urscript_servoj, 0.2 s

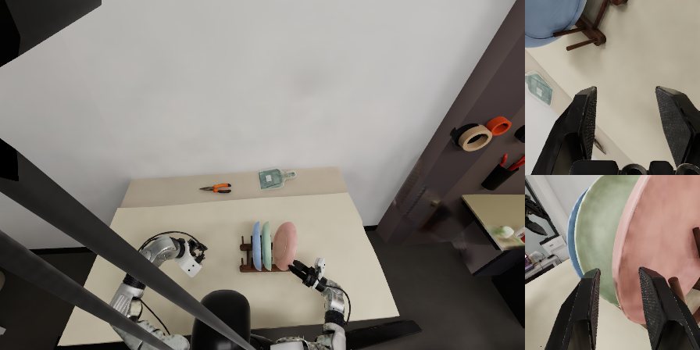R joints -17 -43 -4 28 59 12 72, 308 -197 121, 57 81 10, 76 -48 -44, 27. L joints -77 73 -48 10 -5 -32 -72, 323 127 192, 35 -45 -82, -47 67 -57, 38. Camera -111 -56 1020, 70 -4 -71, -3 -100 2
servoj([-0.2930, -0.7429, -0.0620, 0.4815, 1.0243, 0.2138, 1.2632]) # right
rq_move(175) # right
servoj([-1.3406, 1.2763, -0.8376, 0.1723, -0.0860, -0.5585, -1.2570]) # left
rq_move(142) # left

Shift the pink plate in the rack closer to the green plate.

servoj([-0.3181, -0.7209, -0.0456, 0.4574, 1.0198, 0.2234, 1.2225]) # right
rq_move(174) # right
rq_move(140) # left
